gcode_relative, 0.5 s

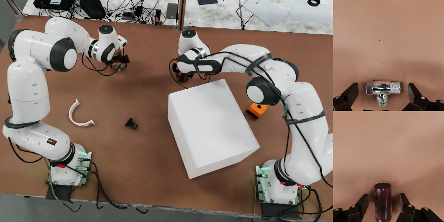R 548 -27 15, -1 0 -100, -33 -94 0, 60. L 600 382 14, 13 2 -99, 18 -98 0, 88. Camera -229 21 1134, 43 3 -90, 8 -100 1

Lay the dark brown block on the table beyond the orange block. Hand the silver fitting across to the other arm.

T1 G91 G1 X0.4 Y1.1 Z-1.5 A0.1 B-0.1 C-0.2 S3.0
T2 G91 G1 X-0.2 Y-0.3 Z0.0 A-0.2 B-0.3 C0.3 S30.7
